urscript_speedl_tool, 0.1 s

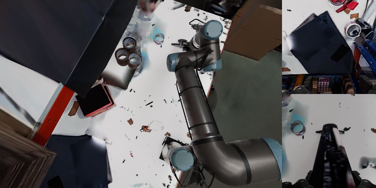R 291 791 466, 5 96 28, 98 0 -19, 75. L -294 651 -381, -44 88 19, -40 -1 -92, 87. Camera 1079, 0 97 24, 100 0 0

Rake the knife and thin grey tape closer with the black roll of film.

speedl(in_tool([0.000, 0.000, 0.000, 0.00, 0.00, 0.00]), a=5) # right
rq_move(154) # right
speedl(in_tool([0.000, 0.000, 0.000, 0.00, 0.00, 0.00]), a=5) # left
rq_move(1) # left
